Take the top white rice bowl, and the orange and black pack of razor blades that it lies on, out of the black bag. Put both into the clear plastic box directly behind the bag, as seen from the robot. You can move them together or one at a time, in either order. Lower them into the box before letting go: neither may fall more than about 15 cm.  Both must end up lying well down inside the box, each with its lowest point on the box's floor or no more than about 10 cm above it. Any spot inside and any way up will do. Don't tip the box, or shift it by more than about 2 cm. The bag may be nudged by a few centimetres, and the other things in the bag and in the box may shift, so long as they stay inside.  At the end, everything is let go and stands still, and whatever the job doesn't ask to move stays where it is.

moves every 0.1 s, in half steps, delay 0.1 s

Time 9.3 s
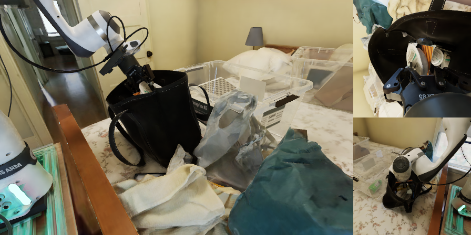C530 R472573427554577467426563524054e398451360

R455324520498498497490
R466312511
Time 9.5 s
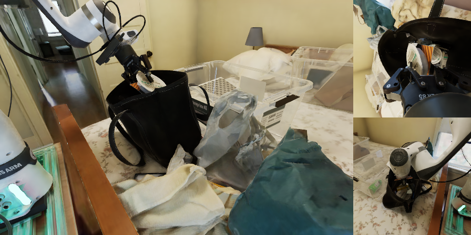C530 R469562429555577467426563524054e392450356

R481308504498500497490
R517314503499502498490
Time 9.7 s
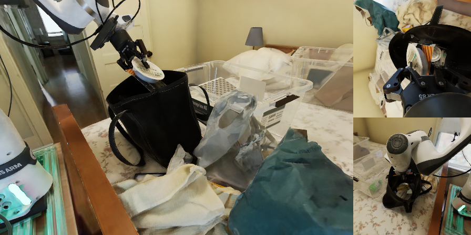C530 R468548431555576467427563524054e386449353

R545326505500504500490
R596370511501506502490
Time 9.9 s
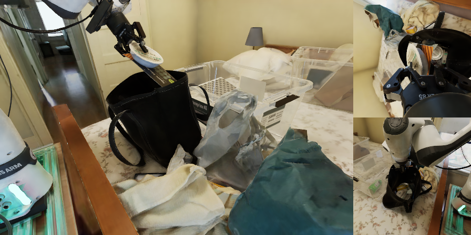C530 R469533431556576467428564525054e383449350

R639412517501510504490
R671460521502512506490
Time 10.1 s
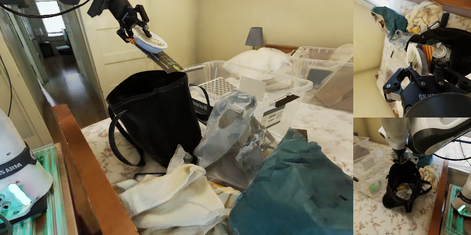C530 R477524432556576467428564528054e385449350

R693492530500514507490
R701508539499512506490
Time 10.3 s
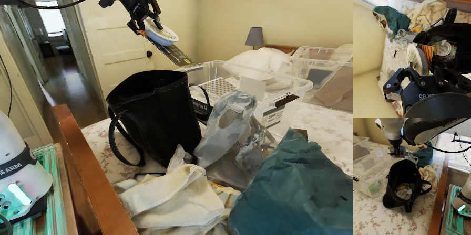C530 R490521432553578466429563532054e393450354

R702512546499512506490
R700512547501514504490
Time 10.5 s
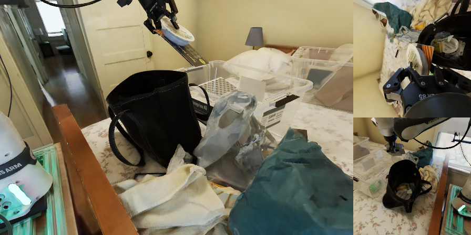C530 R505522433551578465429562534054e403452359

R697512547502514503490
R691532539505520504490
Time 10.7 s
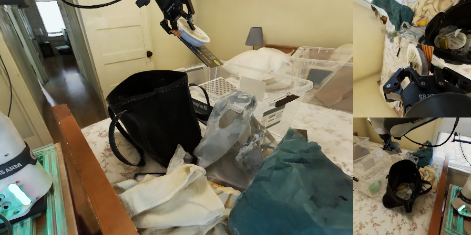C530 R519523435549579464430561538054e413457365

R687552532506524505490
R665590518510532507490
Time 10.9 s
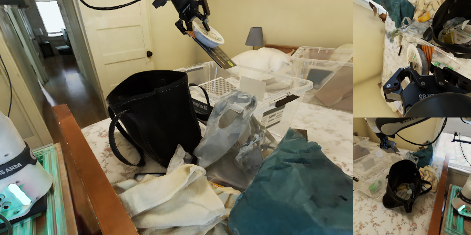C530 R532526436546581463432559544054e423464370

R646620509513538508490
R616648501516542508490
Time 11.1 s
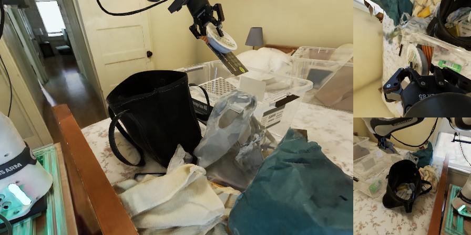C530 R543534435541582461435556550054e432473375

R591664494517548507490
R571668494519546506490
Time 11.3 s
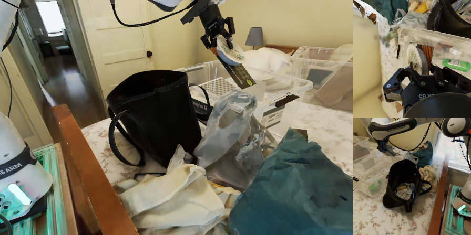C530 R551546434535585460439553560054e440483378

R559664493518544505490
R544656500514534502490
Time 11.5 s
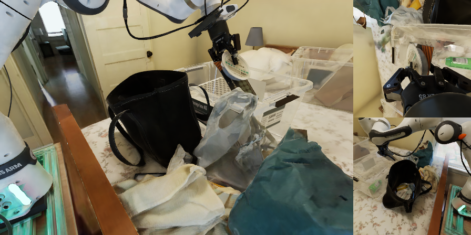C530 R555560432528587460445549568054e445492380

R535648507510524500490
R526642516508514497490
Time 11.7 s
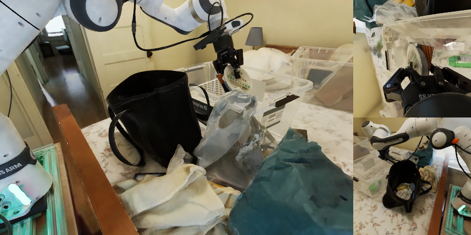C530 R557572430523589460450546573054e449499382

R521638522507506495490
R516620523504502495490
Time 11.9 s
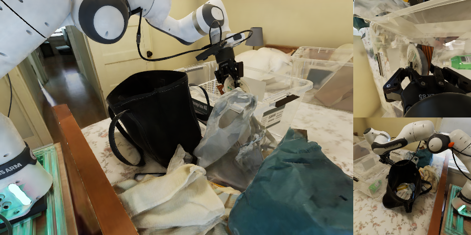C530 R558583430522589460451545574054e451505382

R514602520504502495490
R514580517503502493490
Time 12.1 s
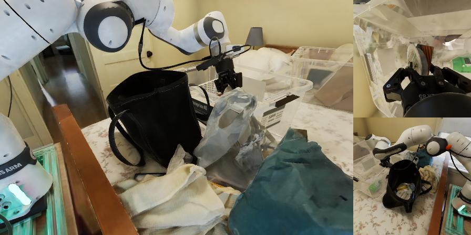C530 R558592431522589461451545575054e452510383

R513566515503502493490
R512556516503500493490
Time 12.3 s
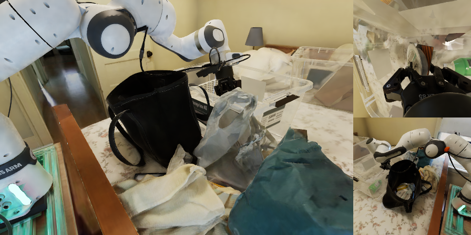C530 R558598431521590461451544575054e452513383

R512552516500500493490
R510534515500500493490
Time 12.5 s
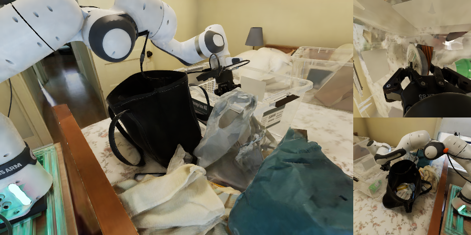C530 R558602431521590461451544575054e453515384

R510520515500500493490
R509516513
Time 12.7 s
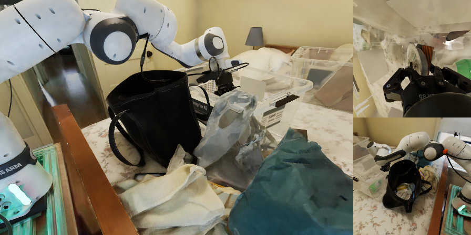C530 R558602431522589461452545575054e453516384

R508516511
R508516511
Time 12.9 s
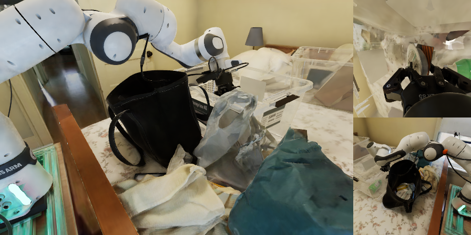C530 R559602431522589461452545575054e453516384

R508516511
R508516511
R509514509
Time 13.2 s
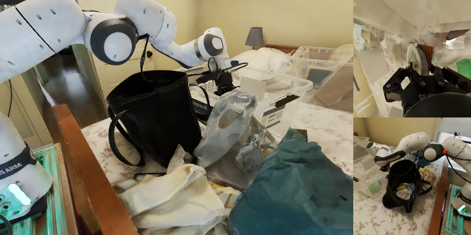C530 R559602432523589460453546575054e452516385

R507514507
R508512504
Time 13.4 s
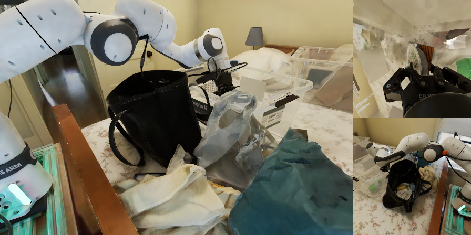C530 R559603432524589460453546575054e452517385

R507512503
R505512504
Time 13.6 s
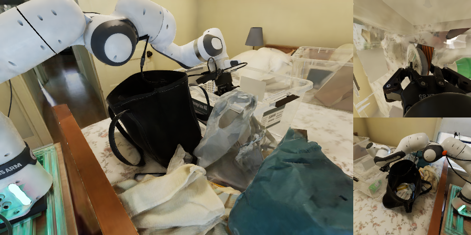C530 R559603432524589460453546575054e452517385

R504512502
R504512502
R503512505503498500534
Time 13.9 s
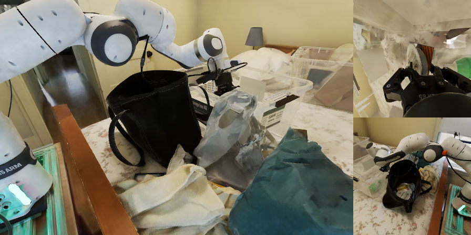C530 R559603432524589460453546575054e452517385

R502512506502498499534
R502512506503498500534
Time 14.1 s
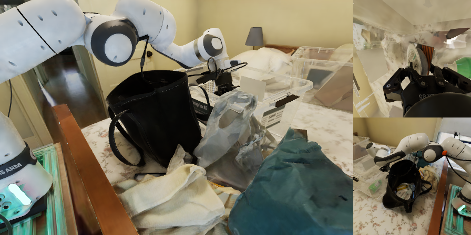C530 R559603433524589461453546575061e452518385

R500508500500500500526
R495484503500500500517
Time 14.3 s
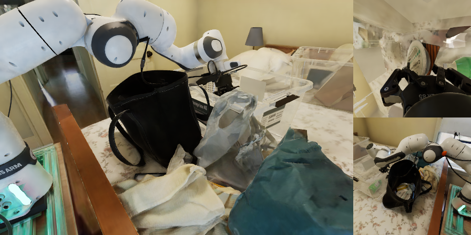C530 R559605434525589462452545575078e452518385

R491462509500502500509
R483432517
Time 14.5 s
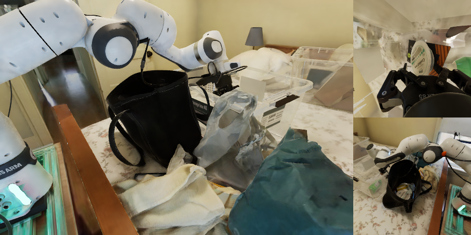C530 R560604434525589462453545576087e452519386

R473410524
R462378522498502501500
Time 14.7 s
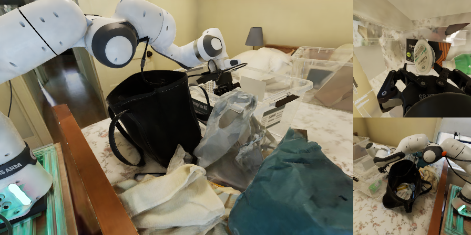C530 R561600437527589464453545576087e452517386

R453354516498502501500
R449338507500504500500
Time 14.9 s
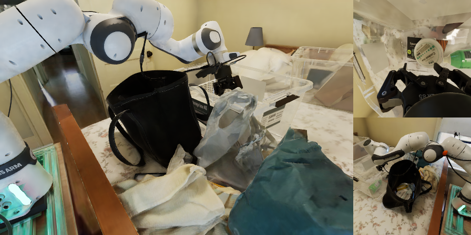C530 R561591440530589465454546576087e450514387

R445332495500504500500
R442350484501504502500
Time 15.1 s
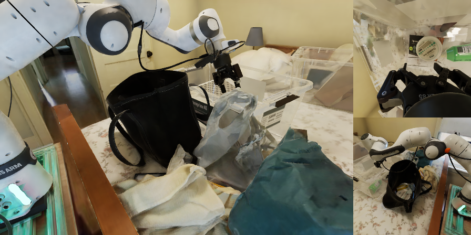C530 R560578443532588466455546577087e448507386

R442372480501504502500
R442408477498506504500
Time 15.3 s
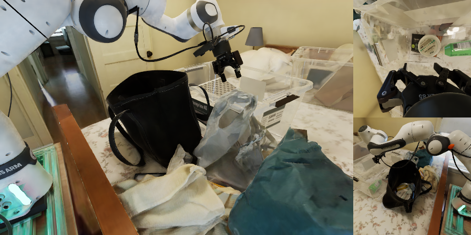C530 R559567443535588468456545577087e447500385

R444438476496506505500
R449468477496506508500
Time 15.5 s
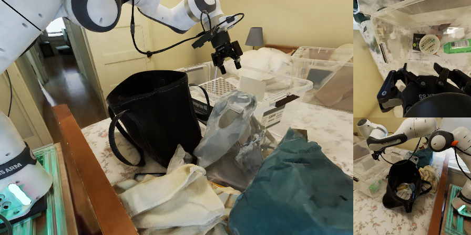C530 R558561443535588468457545578087e445496384

R455488478496504508500
R458498478496504508500
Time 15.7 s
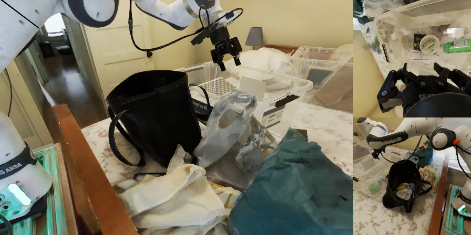C530 R557559443535588468457545578087e445494384

R461498479496504508500
R462496480496504508500
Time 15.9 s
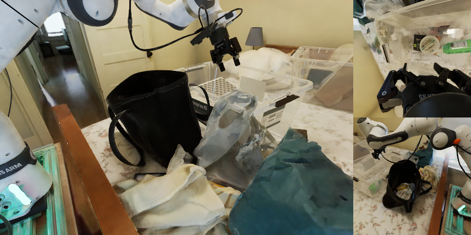C530 R557560443535588468457546578087e444494384

R465492481497504507500
R466494483497504507500
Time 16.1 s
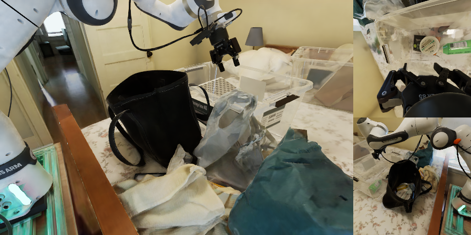C530 R556559442535588468457546578087e444493383

R471500484497502507500
R479508488497500507500
